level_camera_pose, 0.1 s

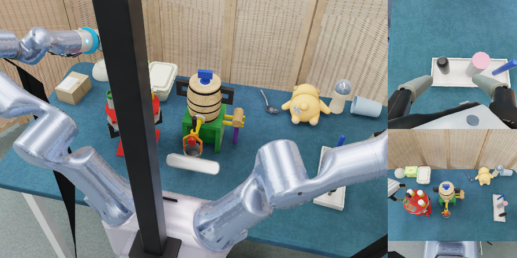R 497 841 708, -58 79 18, 31 1 95, 50, tips 3 64 133, 5 135 140, -7 87 84, -25 86 81, -44 91 80. L -218 702 931, 18 98 -7, 52 -4 86, 45, tips 0 60 137, 1 127 145, 11 83 87, 29 84 82, 48 90 80. Camera 1050, 0 72 69, 100 0 0
R624710427442579518531501595050t500500500i500500500m500500500r500500500l500500500 L445675483518598493552496586045t500500500i500500500m500500500r500500500l500500500

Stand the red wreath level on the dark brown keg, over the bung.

R624710427442579518531501595056 L440673477517598493552497586052
